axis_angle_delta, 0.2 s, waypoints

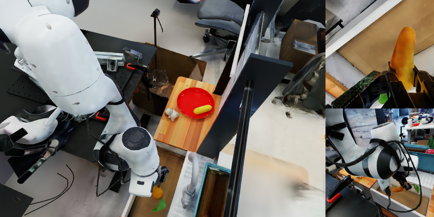R 546 -257 128, 17 -12 -98, 56 83 0, 25. Camera 625 -376 914, -20 50 -84, 93 37 0

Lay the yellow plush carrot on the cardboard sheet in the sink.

position: 1.7 -2.4 -4.0; rotation: -0.23 -0.49 -0.84 2.2; gripper: 0.0
